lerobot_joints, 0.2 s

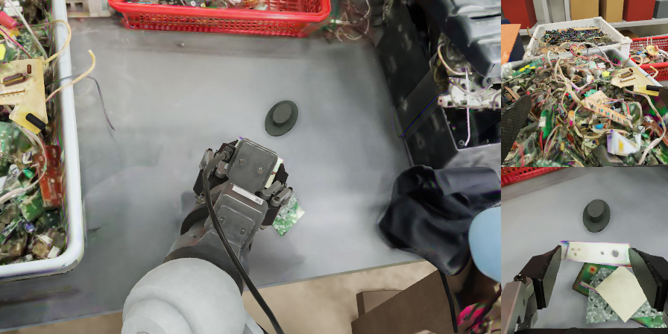R joints -43 82 -9 83 52 -15 70, 610 -134 51, 71 -35 -62, -46 -89 -3, 60. L joints 77 -78 -30 -116 -13 21 3, 541 212 200, 96 -13 -24, -13 -99 2, 100. Camera 302 -3 772, 38 -16 -91, -7 -99 14
{"right_j1.pos": -42.6, "right_j2.pos": 82.2, "right_j3.pos": -9.3, "right_j4.pos": 83.0, "right_j5.pos": 51.8, "right_j6.pos": -15.3, "right_j7.pos": 69.8, "right_grip.pos": 60, "left_j1.pos": 77.5, "left_j2.pos": -77.8, "left_j3.pos": -30.0, "left_j4.pos": -115.6, "left_j5.pos": -12.6, "left_j6.pos": 20.6, "left_j7.pos": 3.3, "left_grip.pos": 100}

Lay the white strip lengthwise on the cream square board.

{"right_j1.pos": -43.0, "right_j2.pos": 82.7, "right_j3.pos": -10.2, "right_j4.pos": 83.6, "right_j5.pos": 53.9, "right_j6.pos": -15.0, "right_j7.pos": 74.3, "right_grip.pos": 47, "left_j1.pos": 77.5, "left_j2.pos": -77.8, "left_j3.pos": -30.0, "left_j4.pos": -115.6, "left_j5.pos": -12.6, "left_j6.pos": 20.6, "left_j7.pos": 3.3, "left_grip.pos": 100}
